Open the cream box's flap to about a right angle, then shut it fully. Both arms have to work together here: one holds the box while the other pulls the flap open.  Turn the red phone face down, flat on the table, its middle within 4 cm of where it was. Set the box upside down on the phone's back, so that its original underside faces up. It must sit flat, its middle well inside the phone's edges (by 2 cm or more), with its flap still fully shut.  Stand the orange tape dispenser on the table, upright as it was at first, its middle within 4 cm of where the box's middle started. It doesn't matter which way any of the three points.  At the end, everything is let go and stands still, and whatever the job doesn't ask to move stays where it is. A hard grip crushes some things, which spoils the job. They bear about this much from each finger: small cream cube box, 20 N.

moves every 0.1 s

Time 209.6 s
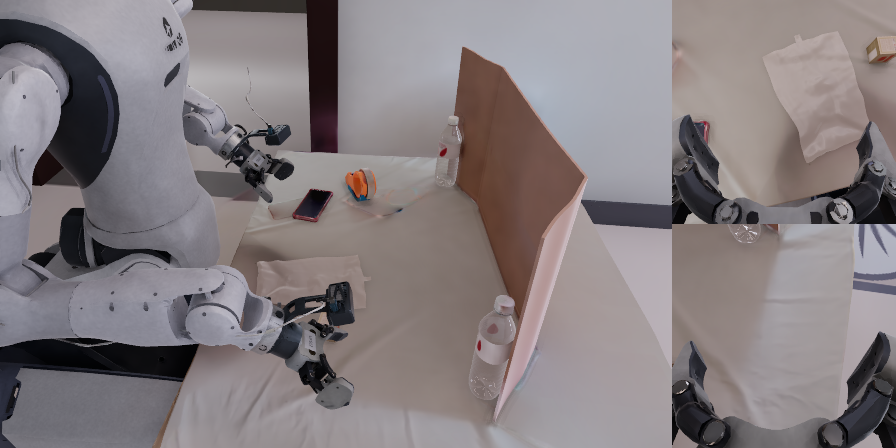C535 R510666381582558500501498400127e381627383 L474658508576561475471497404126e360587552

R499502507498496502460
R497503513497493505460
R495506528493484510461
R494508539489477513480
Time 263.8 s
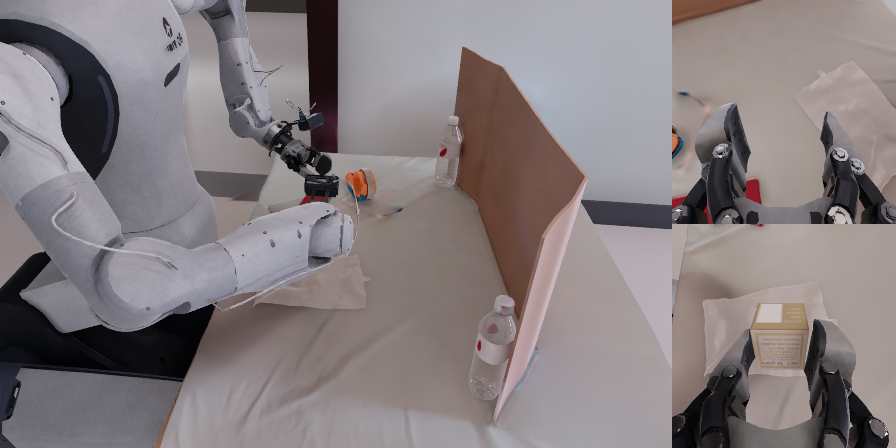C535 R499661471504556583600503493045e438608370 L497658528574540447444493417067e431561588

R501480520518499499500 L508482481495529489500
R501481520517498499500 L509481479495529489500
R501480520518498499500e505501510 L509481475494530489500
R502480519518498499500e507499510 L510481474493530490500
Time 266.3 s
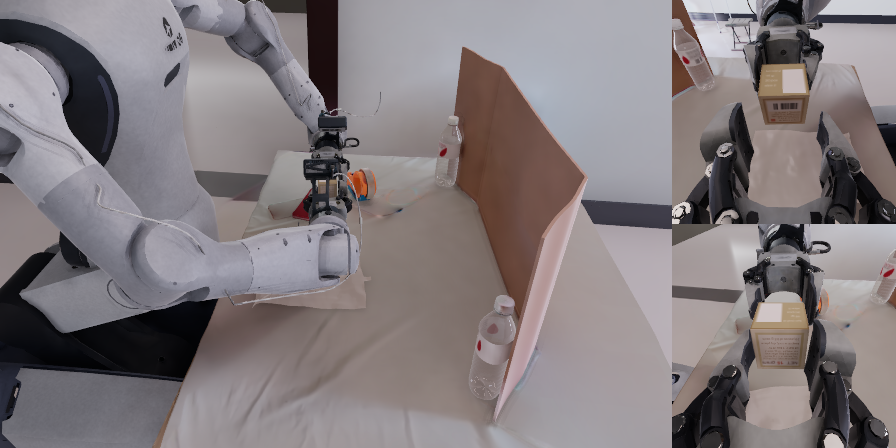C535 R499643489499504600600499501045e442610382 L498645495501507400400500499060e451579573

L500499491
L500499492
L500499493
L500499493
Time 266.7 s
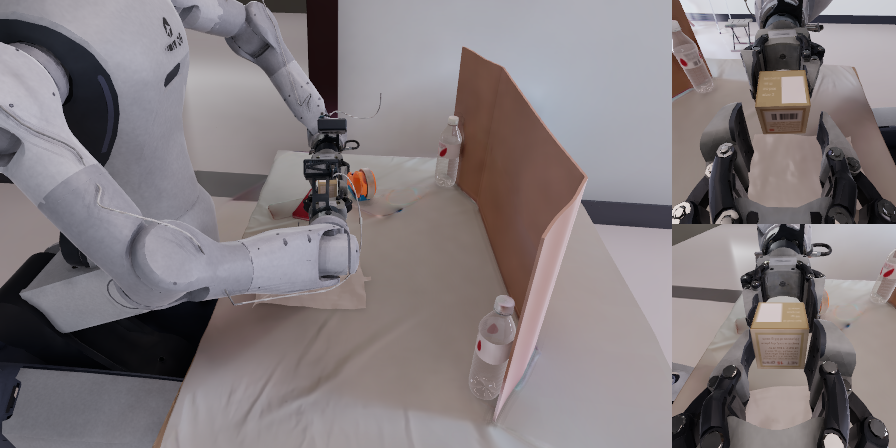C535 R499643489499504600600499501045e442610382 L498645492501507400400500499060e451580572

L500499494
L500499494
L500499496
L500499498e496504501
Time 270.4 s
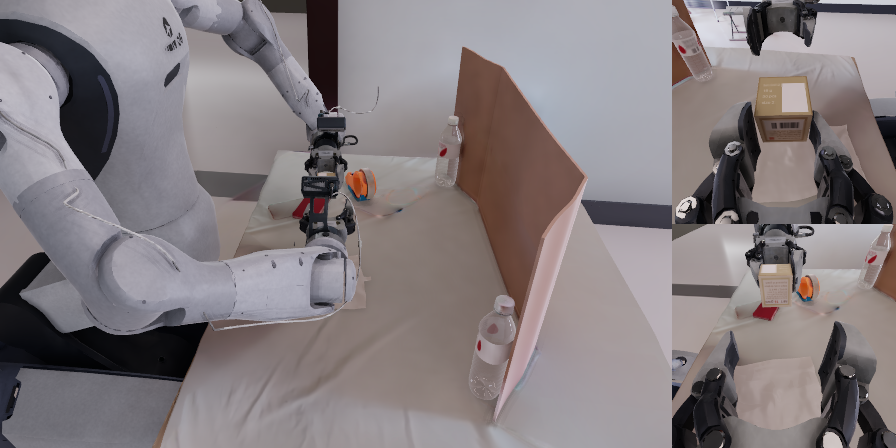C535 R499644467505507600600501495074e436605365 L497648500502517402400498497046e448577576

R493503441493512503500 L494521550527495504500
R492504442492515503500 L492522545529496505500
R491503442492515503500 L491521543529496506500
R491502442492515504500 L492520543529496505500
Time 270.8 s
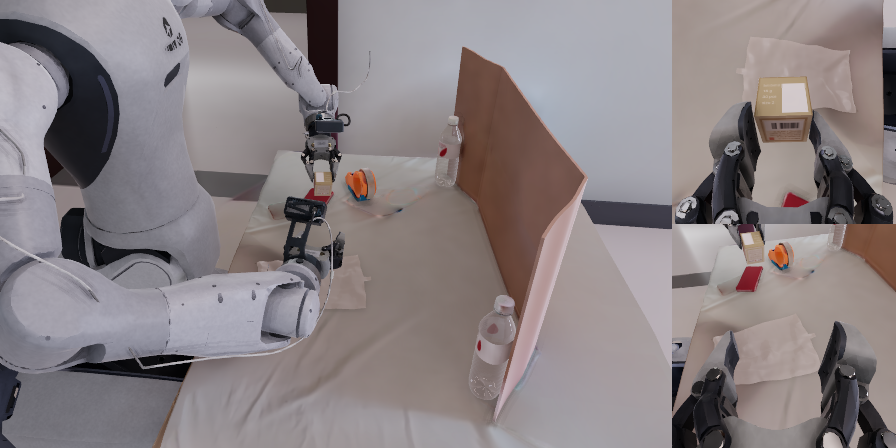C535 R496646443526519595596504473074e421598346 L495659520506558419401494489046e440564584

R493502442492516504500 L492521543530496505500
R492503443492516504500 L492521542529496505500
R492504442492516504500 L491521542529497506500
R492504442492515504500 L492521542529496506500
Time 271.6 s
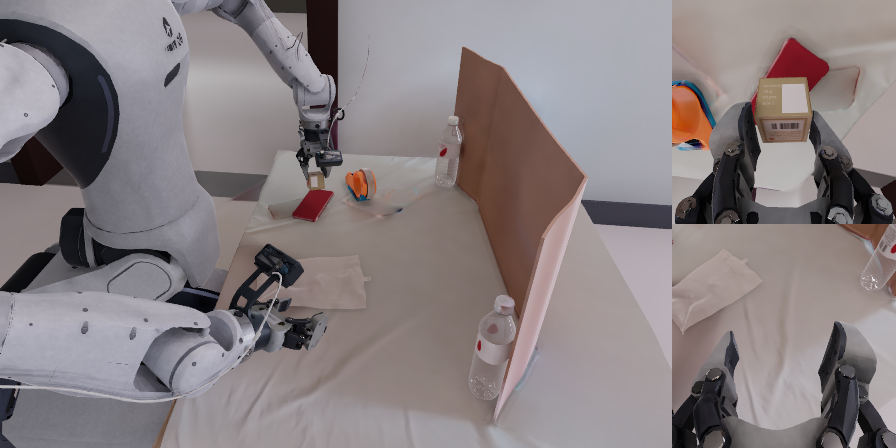C535 R491649394562543566572502431074e394574330 L489679559499600497404498472046e439561585

R493504454493512503500 L493535531521497505500e513528489
R494504462495510503500 L494535522515498503500e510529488
R496502475497507502500 L495525514509498502500
R496502484498504502500 L497516508505499502500
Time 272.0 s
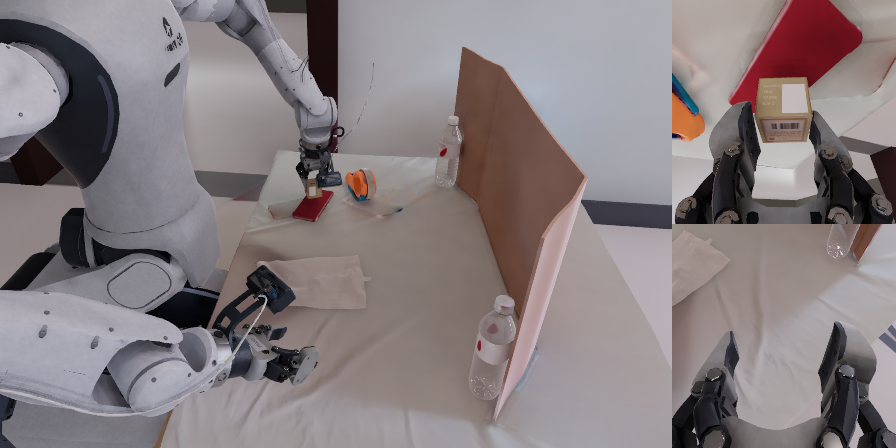C535 R489650381568549555563500422074e389568329 L487690566495599515405500470046e443569581

R498500494 L499508505
R499500498 L498503502
L499501502
hold
hold
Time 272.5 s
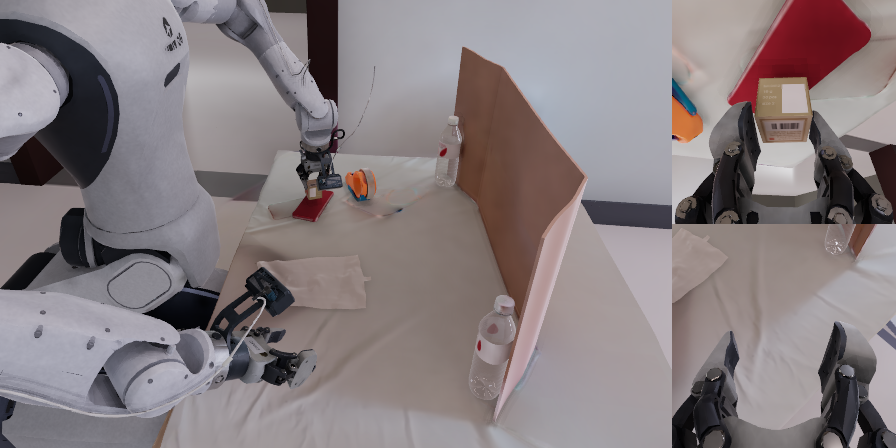C535 R489651380568550554562500422074e388567329 L487692568494598518405500469046e444571580

hold
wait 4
L500502499
L500505499
L500506500
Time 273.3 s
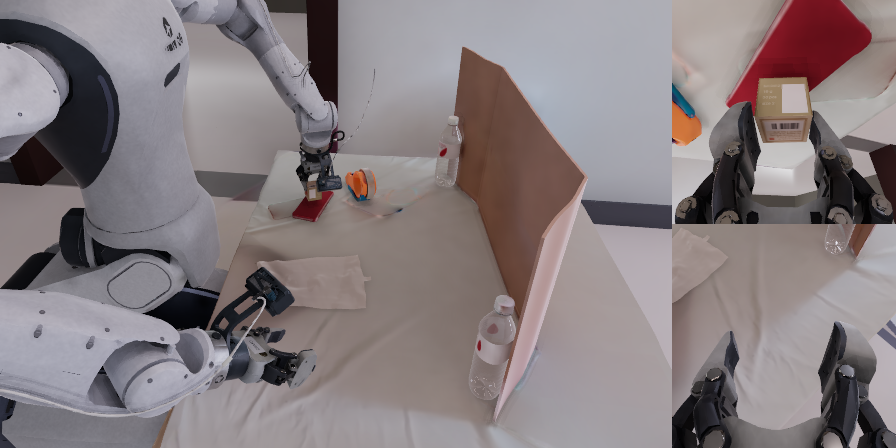C535 R489651379568550554562500422074e388567329 L487693568494598518405500469046e444571580

L500504501
L500504501
L500505500
L499506500
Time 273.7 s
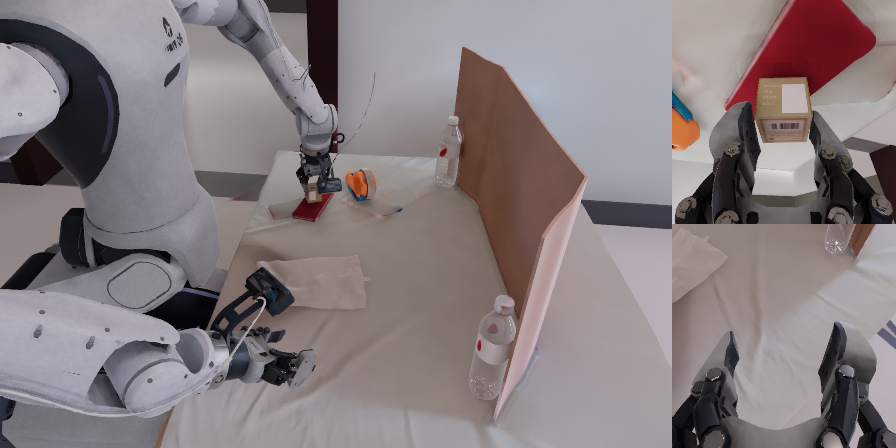C535 R489651379568550554562500422074e388567329 L487695568494598518405500469046e445572579

L499505500
L500505500
L500505500
L500506500501500499500
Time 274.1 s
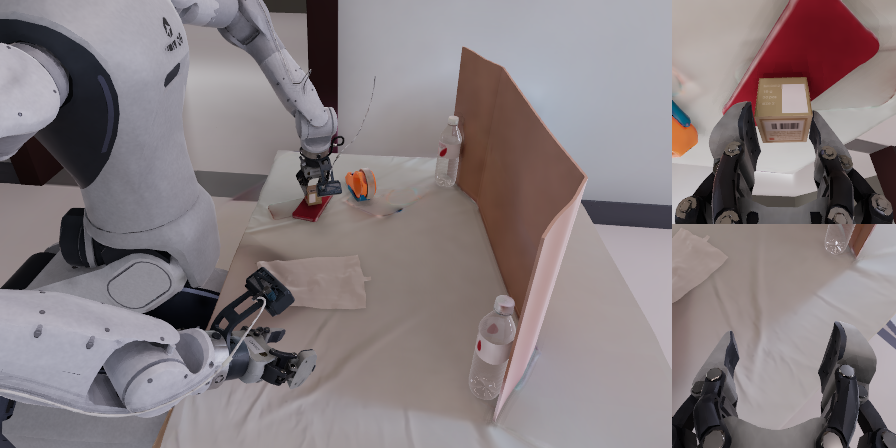C535 R489651379568550554562500422074e388567329 L487697568494598518405500469046e445574579

L500504501
L499504500
L500504501
L500500500
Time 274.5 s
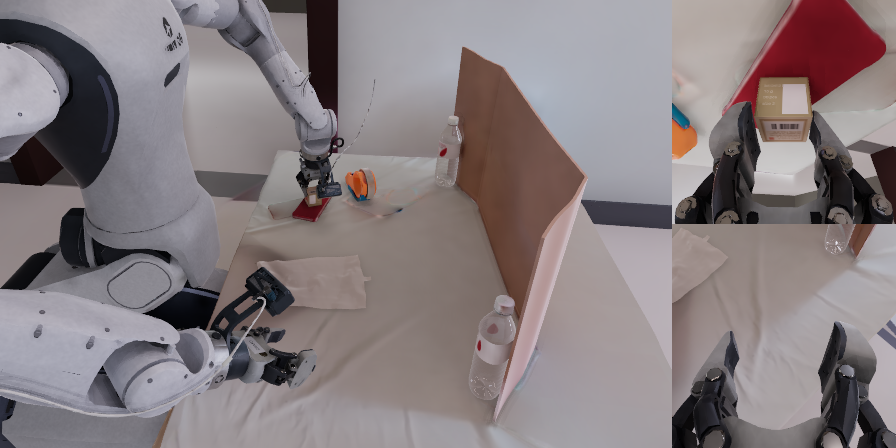C535 R489651379568550554562500422074e388567329 L487698568495598518405501469046e446575578

L500500500
hold
hold
L500500500500500500540
L500500500500500500540
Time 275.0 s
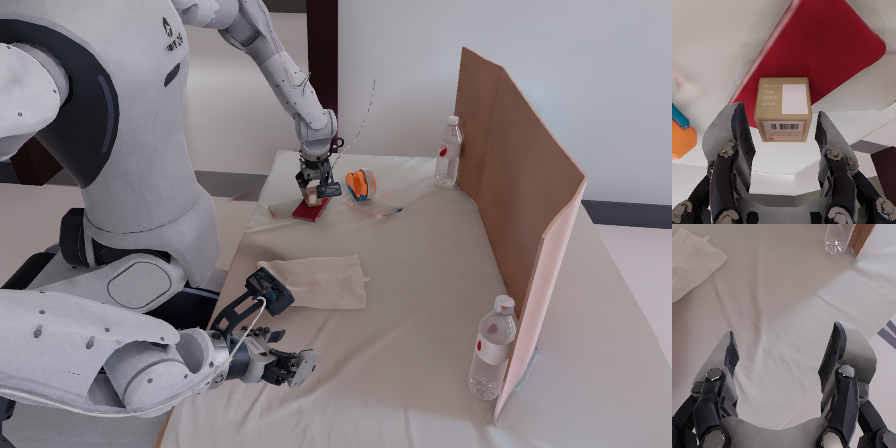C535 R489651379568550554562500422074e388567329 L487698568495598518405501469066e446575578

L500500500500500500533
L500500500500500500514
L500500500500500500505
hold
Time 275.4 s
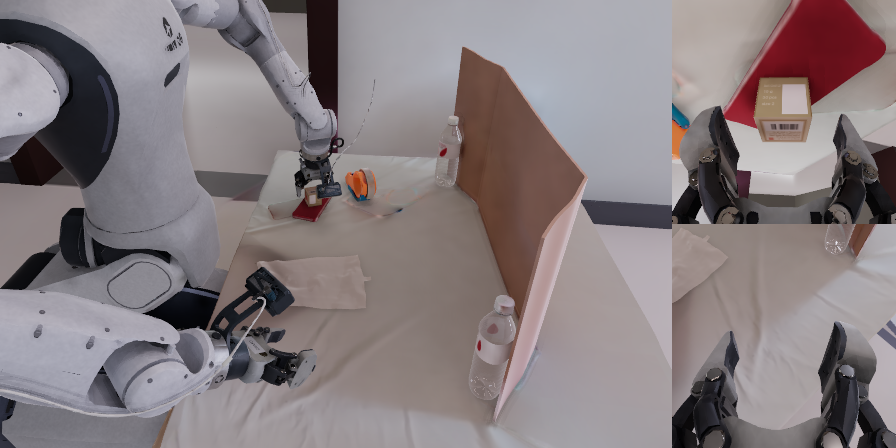C535 R489651379568550554562500422074e388567329 L487698568495598518405501469089e445574579

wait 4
L500491500
L500482500
L509463503499500498500
L517448504499500497500
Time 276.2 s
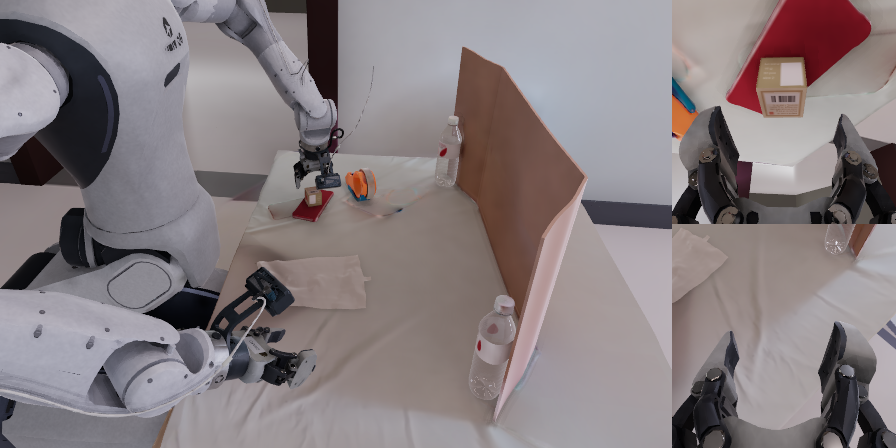C535 R489651379568550554562500422074e388567329 L487688569495598518405501470089e443569581

L538451512497500492500
L553461515495501489500
L560474522496500488500
L562484523496500488500
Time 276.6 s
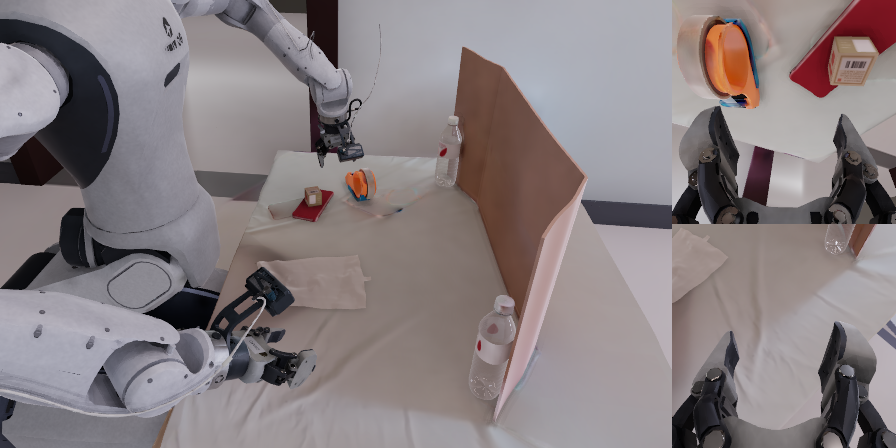C535 R489651379568550554562500422074e388567329 L508675575509599511405512471089e443564583

L551498519497500490500
L542507516497499492500e513519489
L527509510498499495500e509516491
L516506507499499497500
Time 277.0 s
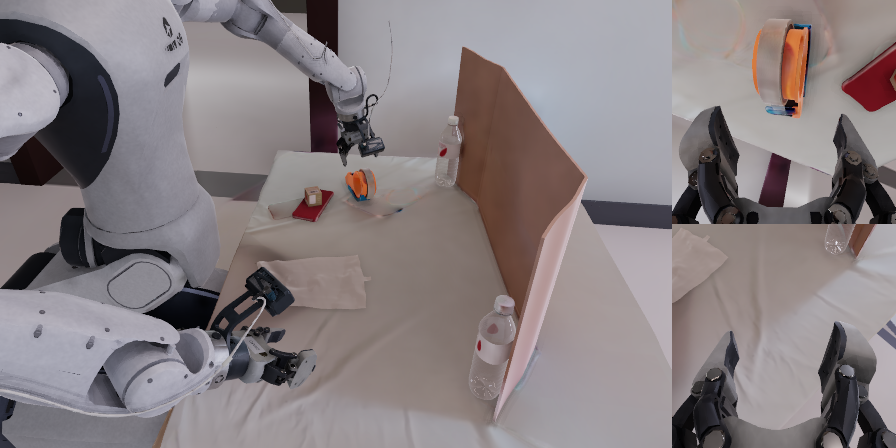C535 R489651379568550554562500422074e388567329 L523677580519598508407520471089e447569580

L507502503
L503500501
L502499500
hold
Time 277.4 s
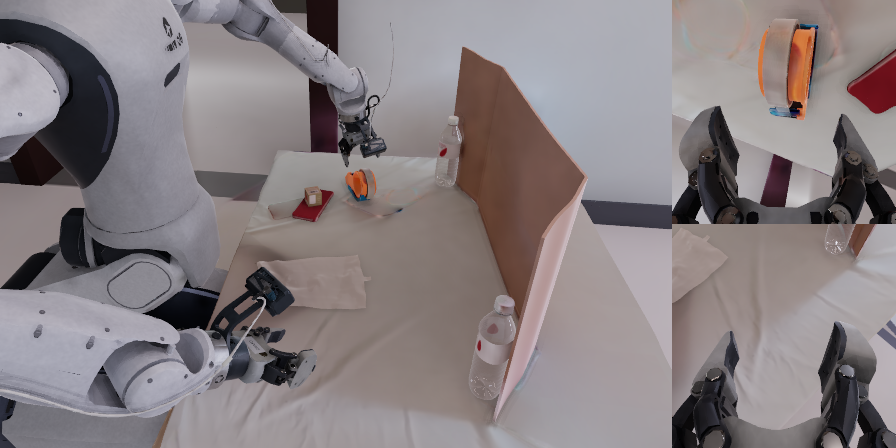C535 R489651379568550554562500422074e388567329 L523678581519598508407521471089e448570579

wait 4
L501502500500500499496
L501504499
L499506499
L499507499500501500500
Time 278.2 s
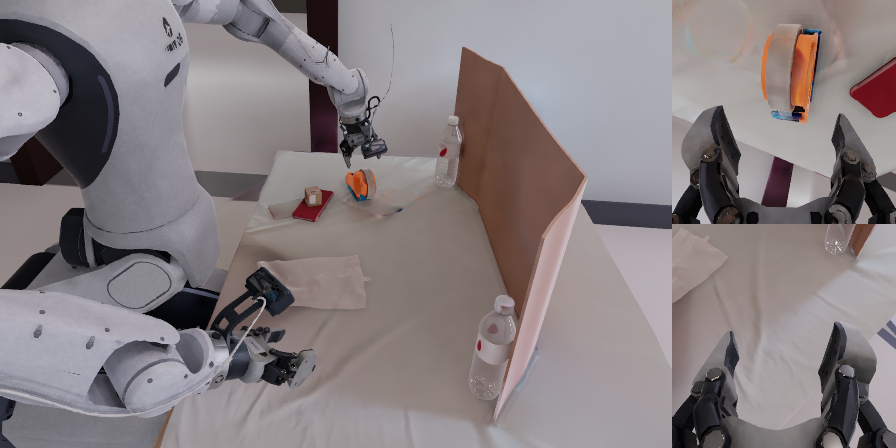C535 R489651379568550554562500422074e388567329 L525679580520598507407522471086e448570578

L499507500
L499508500500501501500
L499507500
L499507500
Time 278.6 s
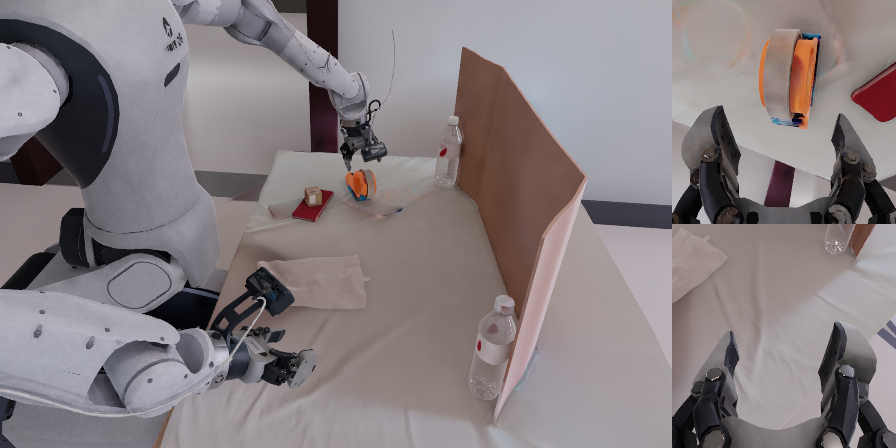C535 R489651379568550554562500422074e388567329 L525681580520598507406521472086e449572577

L499507500500501500500
L499507500
L499507501
L499507500500501500500
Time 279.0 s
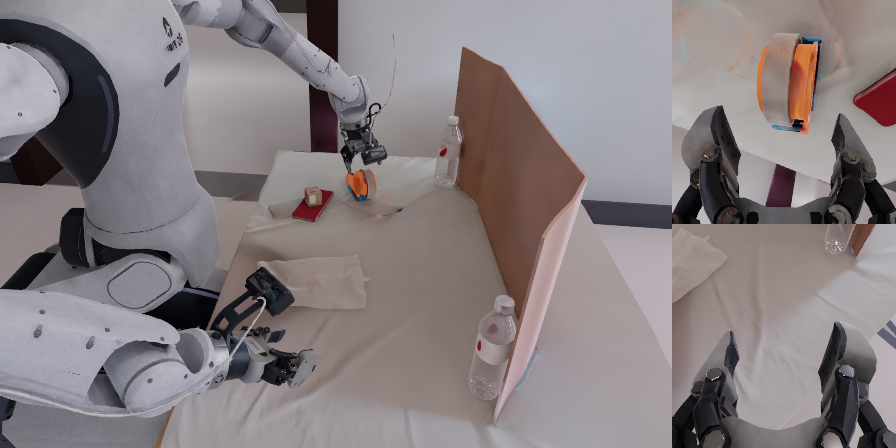C535 R489651379568550554562500422074e388567329 L525683579521598507406522473086e450573576

L499505500
L498505501
L499506501
L499507501
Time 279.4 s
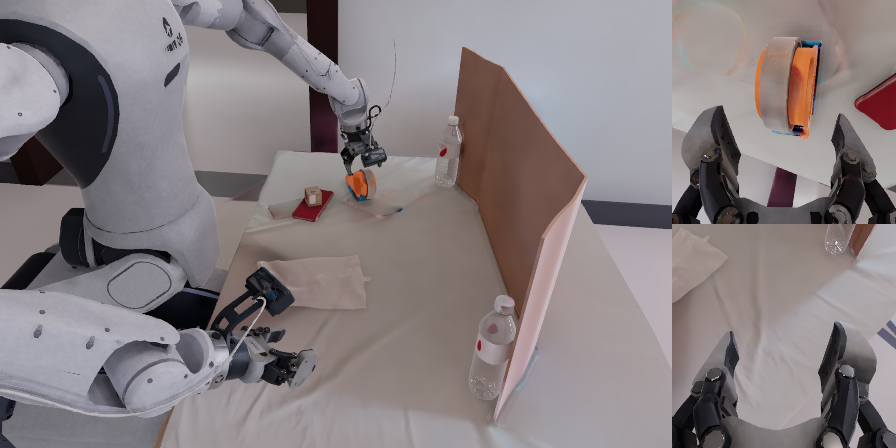C535 R489651379568550554562500422074e388567329 L526685579521598506406522474086e451574575

L500507501
L499507501
L499507501
L499507502
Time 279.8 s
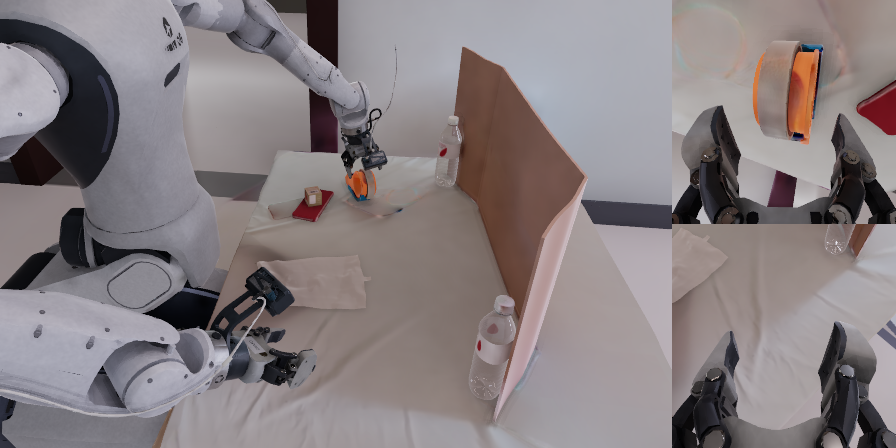C535 R489651379568550554562500422074e388567329 L526687579521598506406522474086e452576574

L500507502
L499507502
L499507501
L499507501
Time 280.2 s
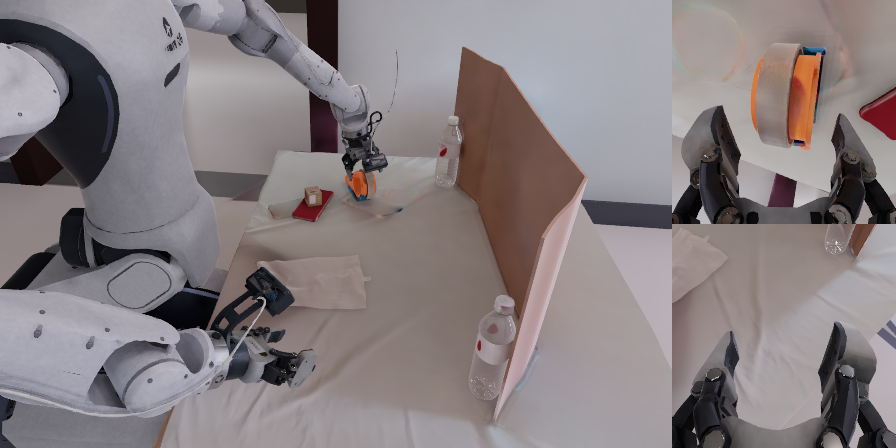C535 R489651379568550554562500422074e388567329 L526690579521598506406522474086e453578572

L500507501
L500507502
L499506502
L498504501
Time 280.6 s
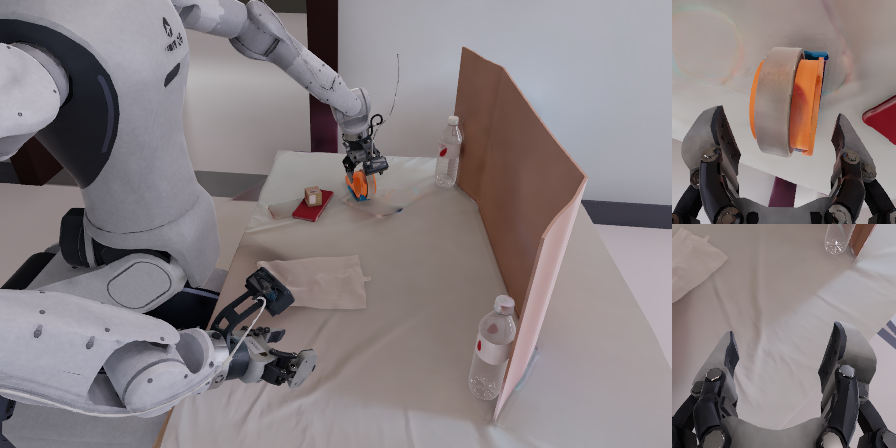C535 R489651379568550554562500422074e388567329 L527692580521598506406522474086e454579570

L498502501
hold
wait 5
L500500500500500500460
L500500500500500500460
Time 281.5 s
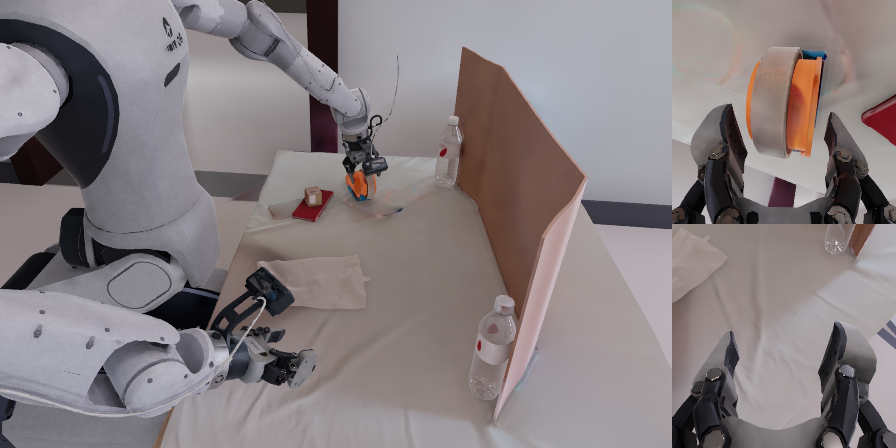C535 R489651379568550554562500422074e388567329 L526692580521598506406521474074e454579570

L500500500500500500460
L500500500500500500460
L500500500500500500460
L500500500500500500460
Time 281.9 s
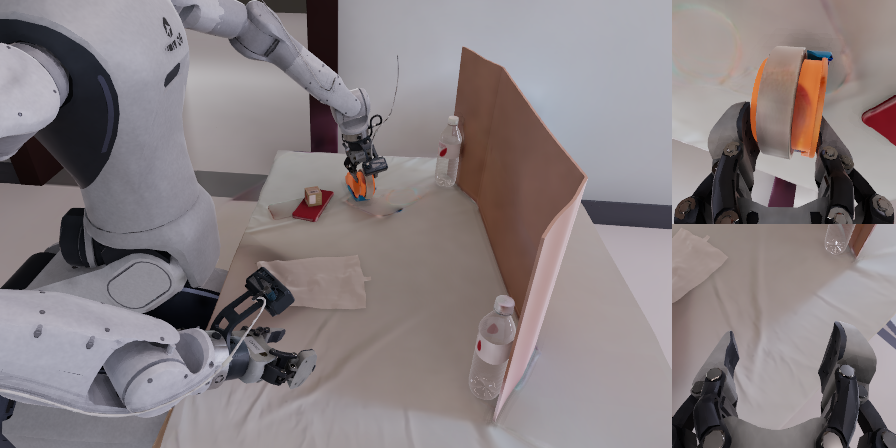C535 R489651379568550554562500422074e388567329 L527692580521598506406522474048e454579571

L500500500500500500460
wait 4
L499490500
L499481500
L500460494500502500490
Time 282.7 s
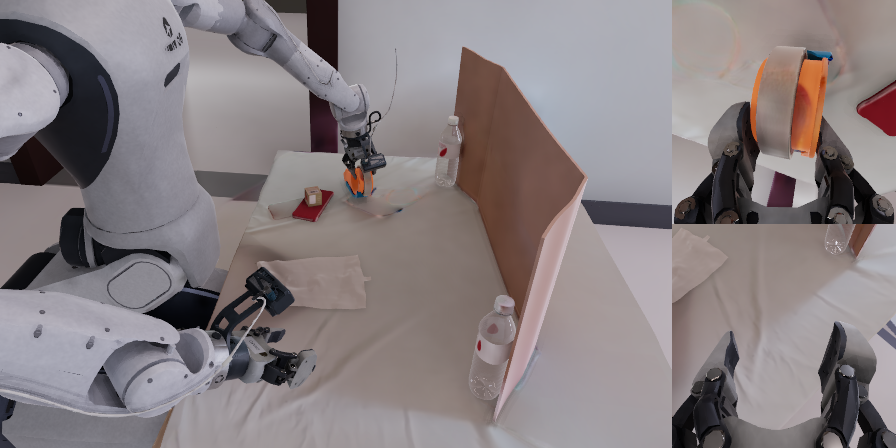C535 R489651379568550554562500422074e388567329 L525687580519598507405520475048e452576574

L500444487500505500490
L498455461499513499490
L493473439499520498490
L487486426499523499490
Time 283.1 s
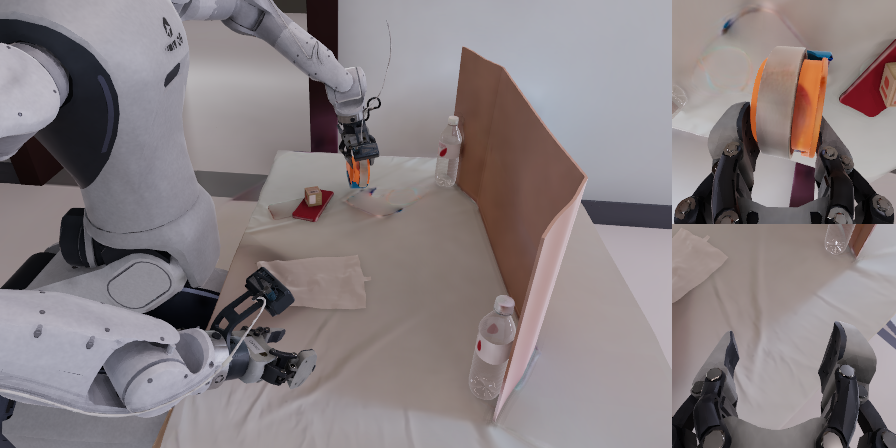C535 R489651379568550554562500422074e388567329 L522673563521598503402521495048e447567580

L486490429499523500490
L486491430499523500490
L487491429499523500490
L486492428499523500490
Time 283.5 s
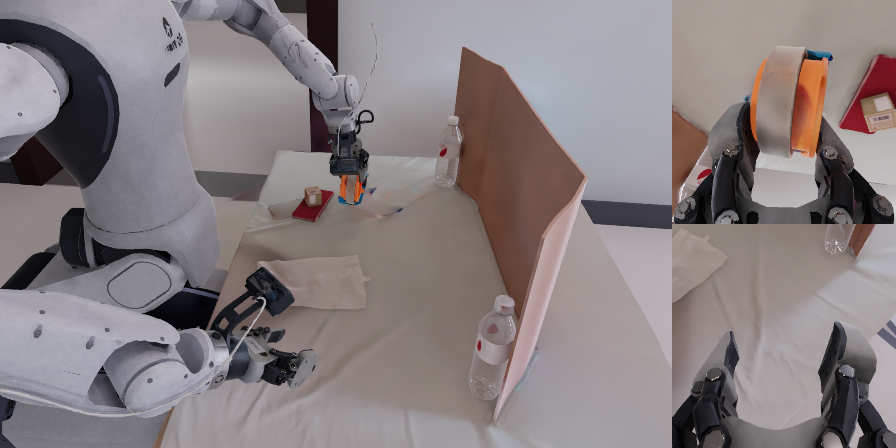C535 R489651379568550554562500422074e388567329 L515670536520598497406520526048e449567579

L487492429499523499490
L486493429499524499490
L486495429499523500490
L486500429500523500490
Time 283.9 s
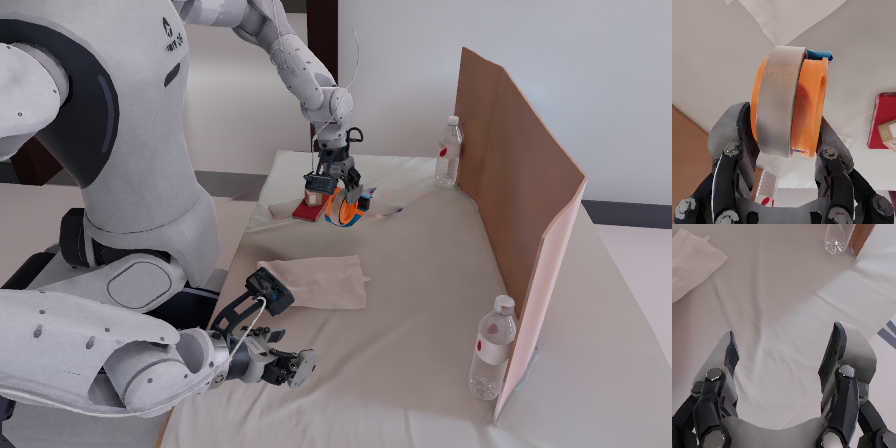C535 R489651379568550554562500422074e388567329 L509668508518598490420520556048e456572571

L487503429500523499490
L486506430499523500490
L485507431499523500490
L486508433500522500490e532503453
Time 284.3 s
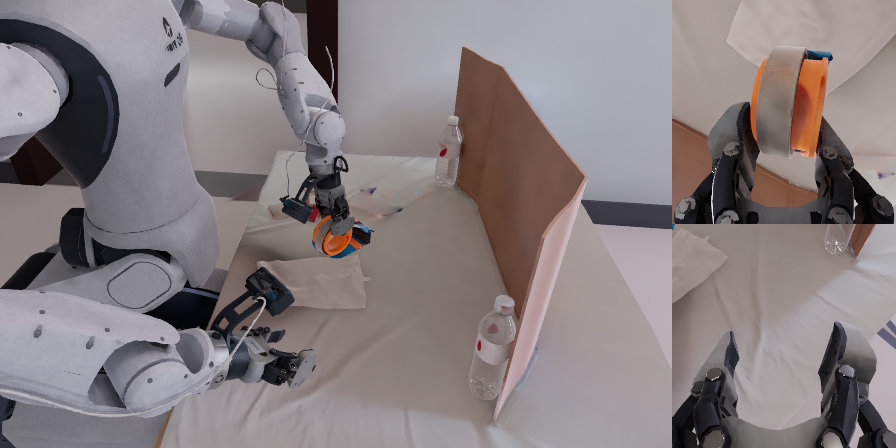C535 R489651379568550554562500422074e388567329 L502672479513598484442521579048e467578556

L486509431500523500490e533498447
L489508433501523499490
L488509434500522499490
L488512436500522499490
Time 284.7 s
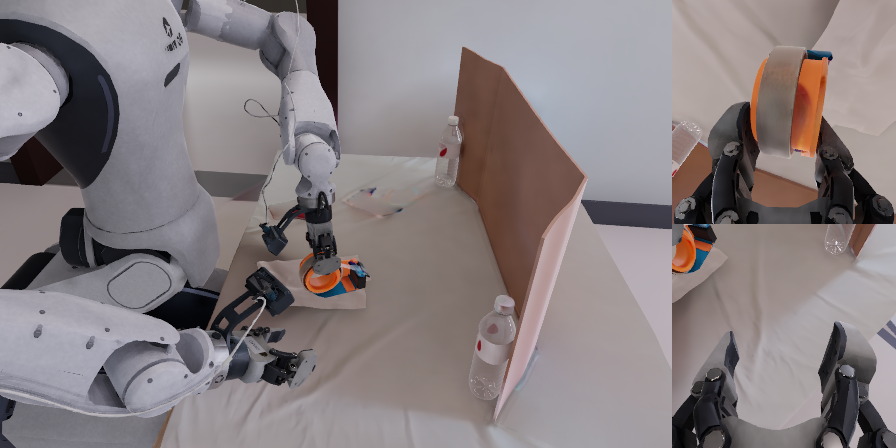C535 R489651379568550554562500422074e388567329 L495676452507598480471521593048e476578533

L489515439500521499490e513491430
L495525460501513499490e506495445
L502534484502506498490
L504529500
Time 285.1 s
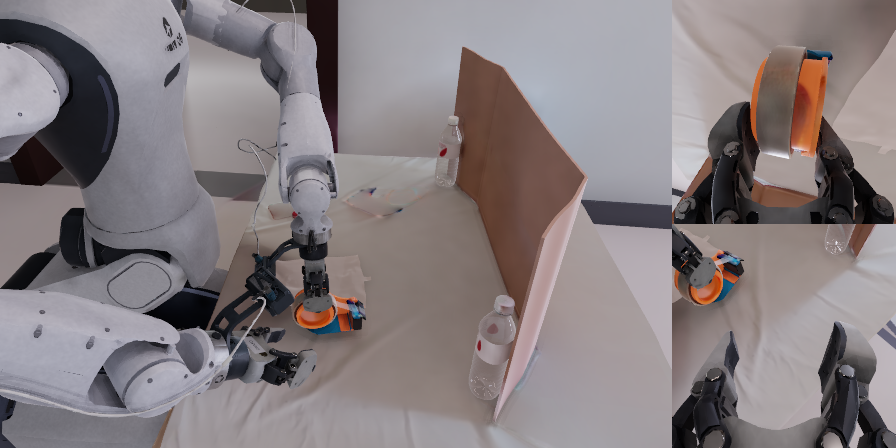C535 R489651379568550554562500422074e388567329 L493686438505598479487521597048e478579514

L500519500
L500508499
L500502500e501497496
L500500499e502495497
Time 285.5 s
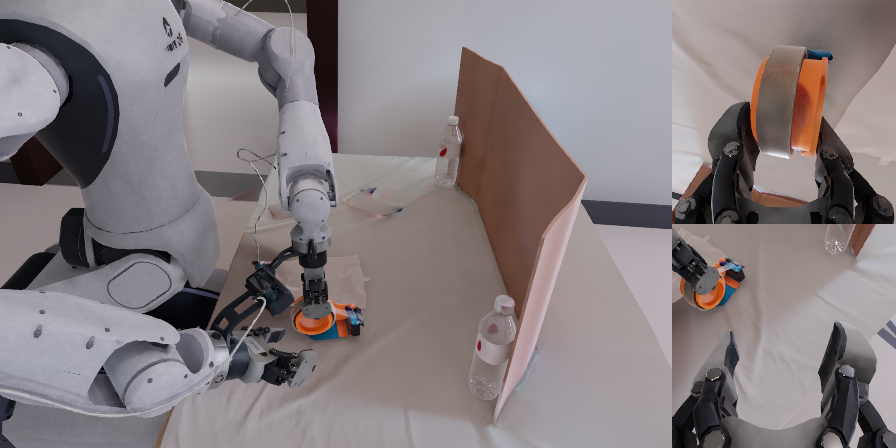C535 R489651379568550554562500422074e388567329 L492690438504598480487521597048e477580512

L502499499
L501498499
L502498498
L502498499
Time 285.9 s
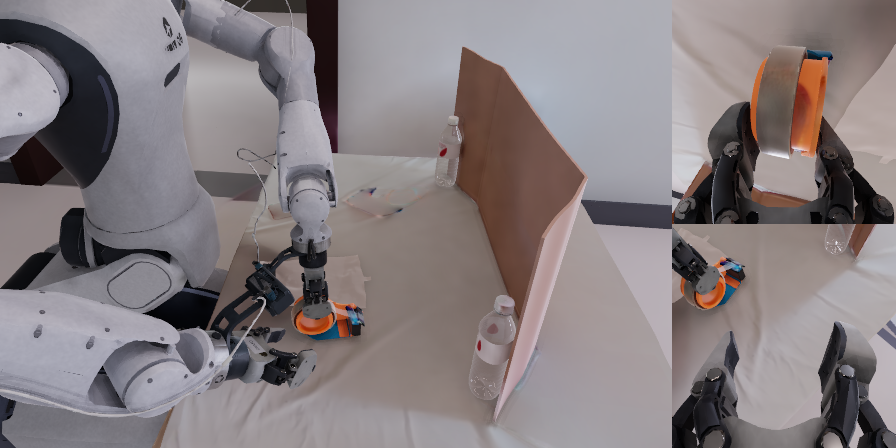C535 R489651379568550554562500422074e388567329 L492690438505598480487520597048e477580511

L501499499
hold
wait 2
L500502499
L500503499
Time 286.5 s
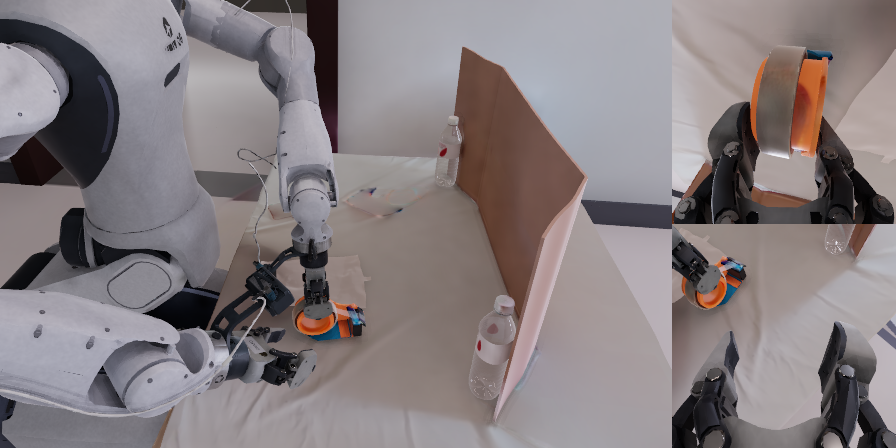C535 R489651379568550554562500422074e388567329 L493690437505598480487521597048e477580511

L499505501
L498506502
L499506501
L499506501500501501490e500497494
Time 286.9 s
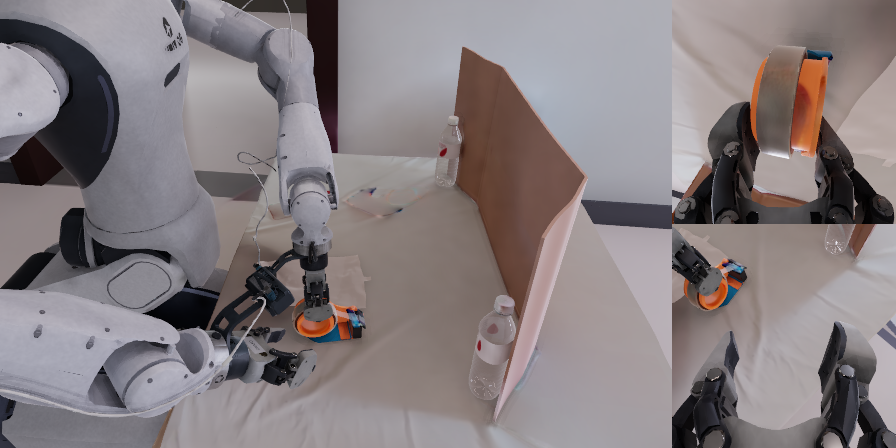C535 R489651379568550554562500422074e388567329 L493691437505598479487521597048e476580510

L499506501e501497494
L500500500500500500490
L500500500
hold
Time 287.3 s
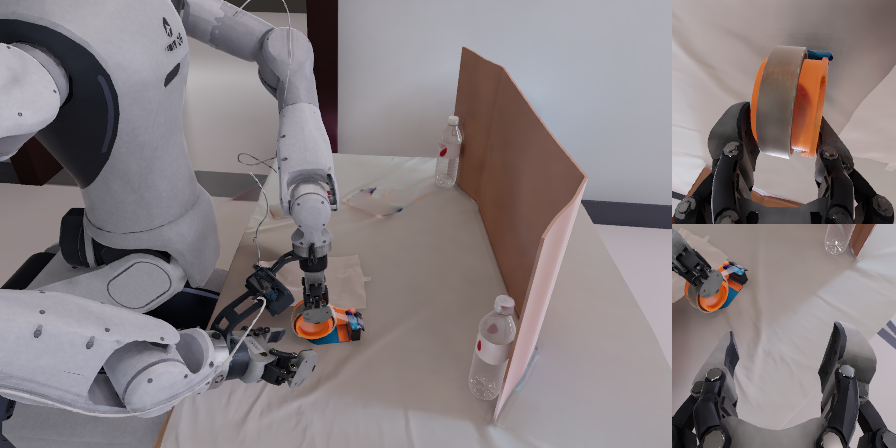C535 R489651379568550554562500422074e388567329 L492692436504598479487522597048e477580509

hold
hold
hold
L500501501500500500540
L500500501500500500540
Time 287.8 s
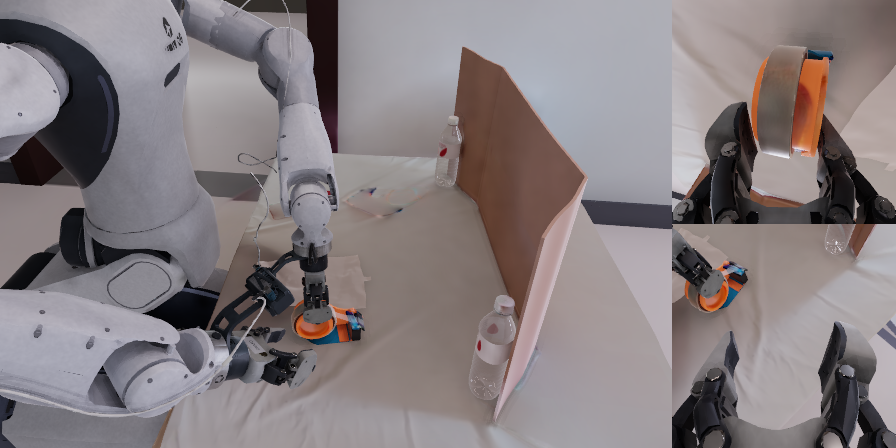C535 R489651379568550554562500422074e388567329 L492692436504598478487522597062e477580509

L500500501500500500537
L500501501500500500518
L500500500500501500505
hold
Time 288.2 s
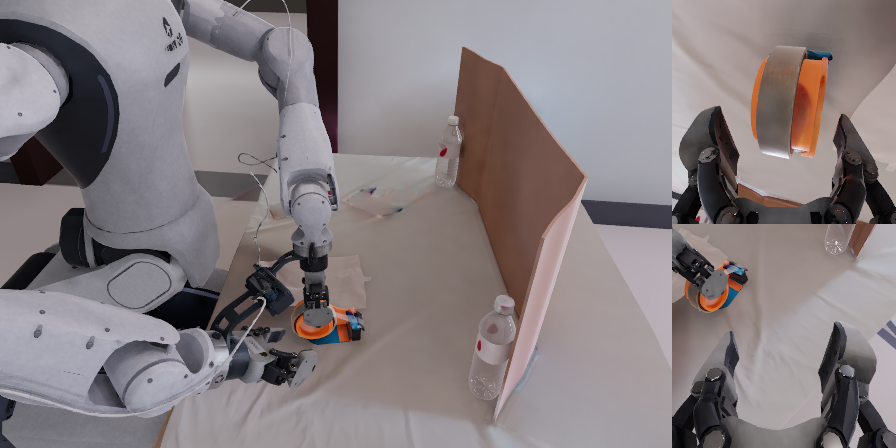C535 R489651379568550554562500422074e388567329 L492692436503598478487522597089e477579510

hold
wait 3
L499478504
L498456509
L500444508
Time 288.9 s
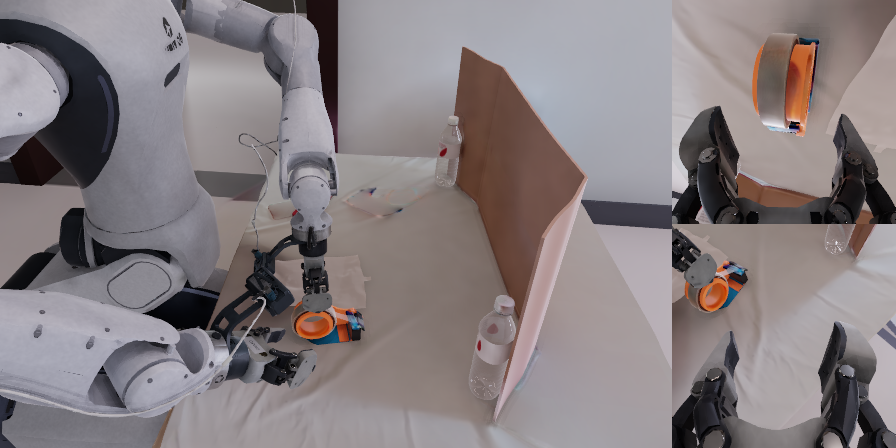C535 R489651379568550554562500422074e388567329 L492681440503598479488521597089e480573515

L500443506
L500466502
L500488499e503487501
Le502493496
